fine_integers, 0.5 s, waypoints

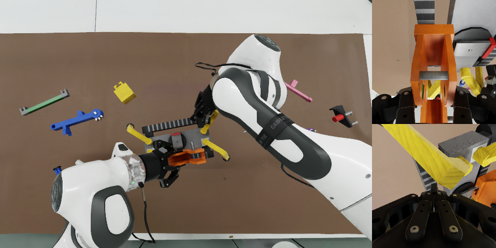R 562 -32 70, -37 44 -82, -91 -2 41, 0. L 422 17 126, 12 -65 -75, 98 18 0, 39. Camera 462 0 748, 11 0 -99, 0 -100 0
56249,-3153,6960,-20198,21806,9381,42,42238,1660,12555,16082,19352,-6058,3926

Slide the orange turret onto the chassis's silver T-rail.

56229,-3167,6962,-20202,21809,9385,0,42688,1672,12528,16130,19319,-6094,1
